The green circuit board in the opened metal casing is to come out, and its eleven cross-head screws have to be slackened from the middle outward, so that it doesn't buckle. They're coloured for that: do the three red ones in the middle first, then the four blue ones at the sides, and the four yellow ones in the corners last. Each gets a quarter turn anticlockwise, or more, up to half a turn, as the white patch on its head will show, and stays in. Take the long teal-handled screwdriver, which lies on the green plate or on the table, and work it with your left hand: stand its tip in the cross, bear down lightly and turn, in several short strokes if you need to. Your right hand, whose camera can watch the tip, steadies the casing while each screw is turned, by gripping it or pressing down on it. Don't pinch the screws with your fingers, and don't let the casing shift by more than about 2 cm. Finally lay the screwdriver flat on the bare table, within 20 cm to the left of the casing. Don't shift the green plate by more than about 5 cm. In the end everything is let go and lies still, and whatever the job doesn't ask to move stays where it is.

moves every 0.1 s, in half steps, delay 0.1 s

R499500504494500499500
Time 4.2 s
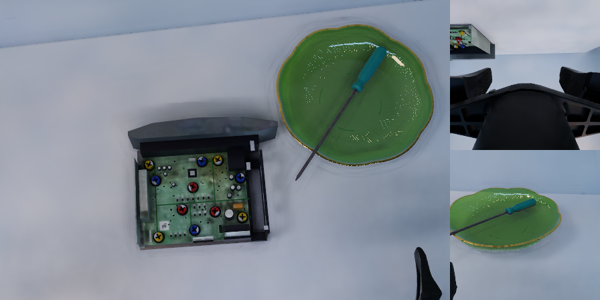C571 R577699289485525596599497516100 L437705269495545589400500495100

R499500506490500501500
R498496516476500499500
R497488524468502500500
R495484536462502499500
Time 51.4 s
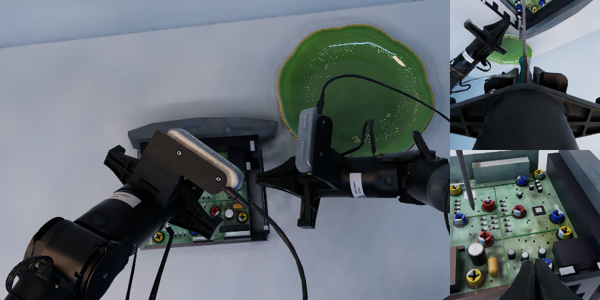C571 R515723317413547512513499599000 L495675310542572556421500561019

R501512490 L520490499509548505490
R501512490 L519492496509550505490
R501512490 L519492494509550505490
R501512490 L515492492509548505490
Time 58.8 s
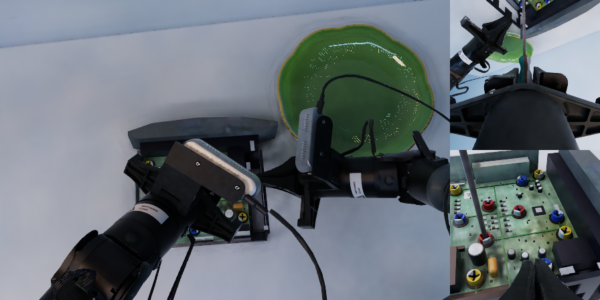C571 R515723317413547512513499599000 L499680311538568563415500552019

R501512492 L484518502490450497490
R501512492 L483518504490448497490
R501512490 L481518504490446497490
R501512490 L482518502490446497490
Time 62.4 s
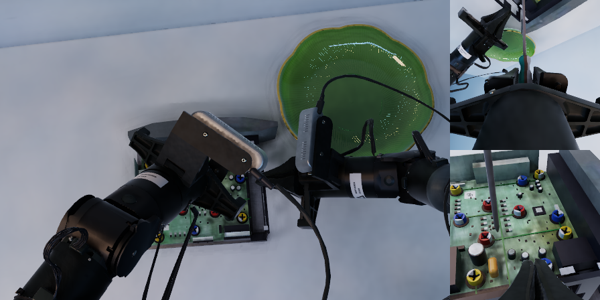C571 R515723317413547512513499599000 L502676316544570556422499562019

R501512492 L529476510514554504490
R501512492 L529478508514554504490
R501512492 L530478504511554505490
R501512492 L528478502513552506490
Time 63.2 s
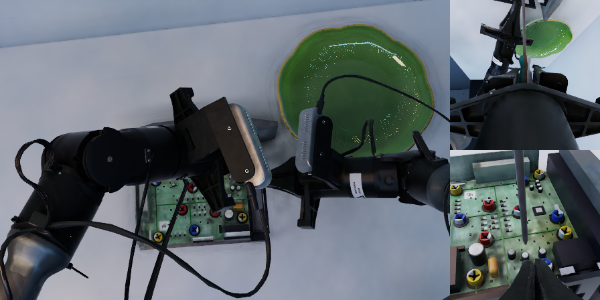C571 R515723317413547512513499599000 L511676316565571526471491595019

R501512492 L518494486514550504490
R501512492 L512494485514546504490
R501512492 L508492487512534502490
R501512492 L505492491510530501490
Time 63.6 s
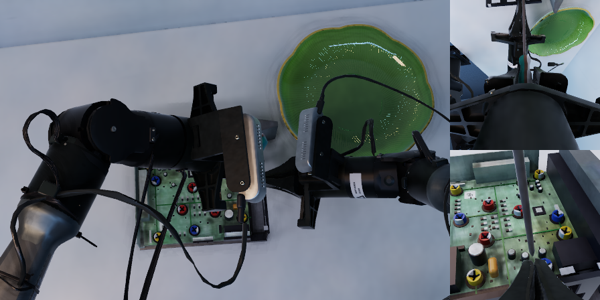C571 R515723317413547512513499599000 L513678313568572514493487599019

R501512492 L505492493510528501490
R501512492 L503492494510524501490
R501512492 L503492492508520501490
R501512492 L501490494508518499490
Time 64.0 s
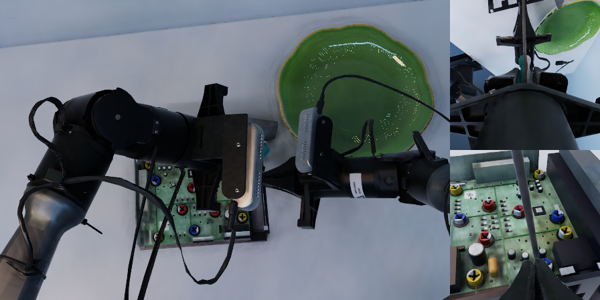C571 R515723317413547512513499599000 L514680312568573507506485599019

R501512492 L500488498506512499490
R501512492 L500486500506508499490
R501512492 L502484502506504499490
R501512492 L501484504506504497490
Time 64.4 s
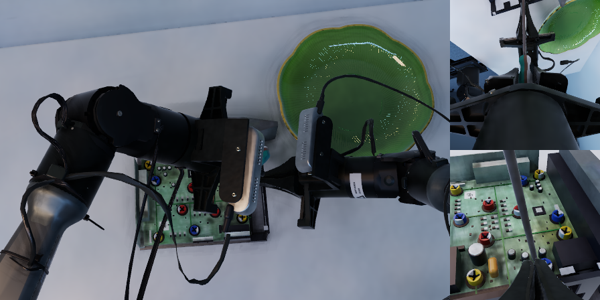C571 R515723317413547512513499599000 L514680311568574504511484598019

R501512492 L499484504504504497490
R501512492 L500486502
R501512492 L500490502
R501512492 L502494502
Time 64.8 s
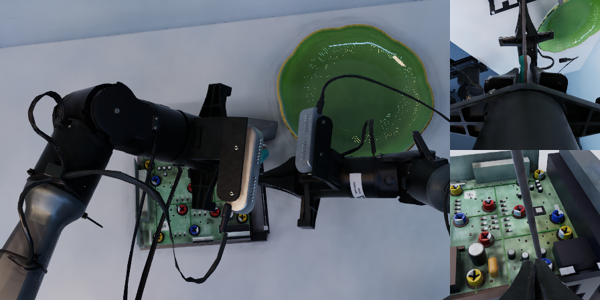C571 R515723317413547512513499599000 L513679311568573504513483598019

R501512492
R501512492
R501512492
R501512492
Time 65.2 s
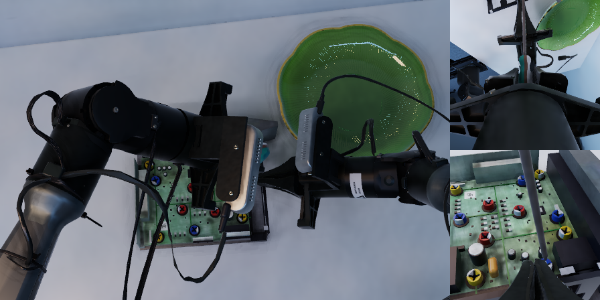C571 R515723317413547512513499599000 L514678311569573504513482598019

R501512492
R501512492
R501512492 L502502500
R501512492 L502506502
R501512492 L504510502498500502490
R501512492 L503512504
R501512492 L503512504
R501512492 L502508502
R501512492 L500506502
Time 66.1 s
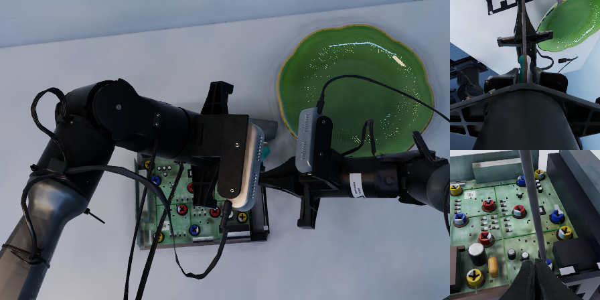C571 R515723317413547512513499599000 L514680312568573503513483598019

R501512492 L500504500
R501512492 L500504500
R501512492 L502504500
R501512492 L502504500
R501512492 L500504500
R501512492
R501512492 L500504500
R501512492 L500504500
R501512492
R501512492
R501512492
R501512492 L498508502498498502490
R501512492 L498512504
R501512492 L497514510494488499490
R501512492 L494516513492476497490
R501512492 L494514517491462495490
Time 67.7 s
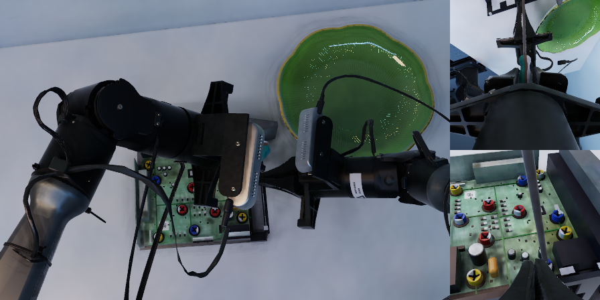C571 R515723317413547512513499599000 L514681313569573505509484598019

R501512492 L493514521489454495490
R501512492 L491514521489448495490
R501512492 L492514519491448495490
R501512492 L492514517491448495490
